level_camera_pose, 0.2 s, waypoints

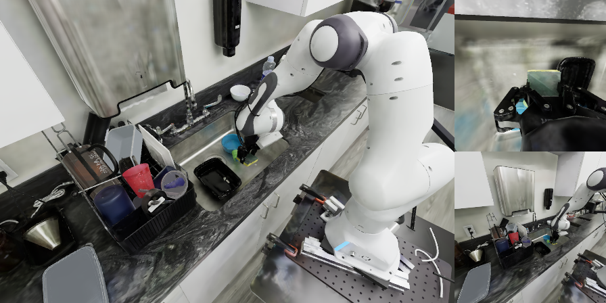R 95 827 726, -12 98 -14, -73 -19 -66, 67. Camera 782, 0 73 68, 100 0 0
R524707432488598486427481434067

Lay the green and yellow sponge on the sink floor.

R523718436488599488429483432027
